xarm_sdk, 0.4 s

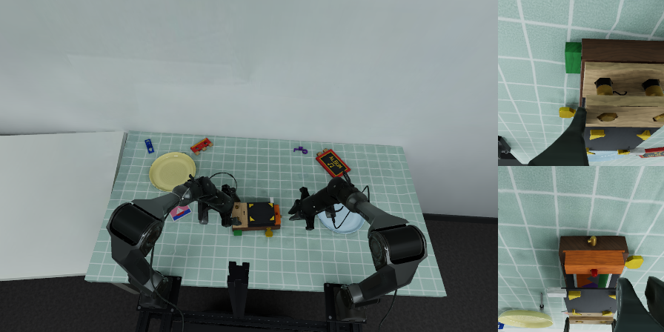R 247 -124 96, -6 49 -87, -99 -10 0, 16. L 254 69 80, 6 -50 -87, 99 12 0, 80. Camera -141 30 1025, 53 1 -85, 6 -100 3
right.set_servo_cartesian([247.0, -124.4, 95.8, 179.8, 29.8, -84.1])
right.set_gripper_position(132)
left.set_servo_cartesian([254.0, 69.4, 80.3, -179.9, 30.1, 96.7])
left.set_gripper_position(677)

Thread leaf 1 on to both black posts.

right.set_servo_cartesian([247.1, -124.6, 95.8, 179.8, 29.6, -84.0])
right.set_gripper_position(135)
left.set_servo_cartesian([254.7, 69.3, 67.3, -179.8, 30.0, 96.9])
left.set_gripper_position(583)
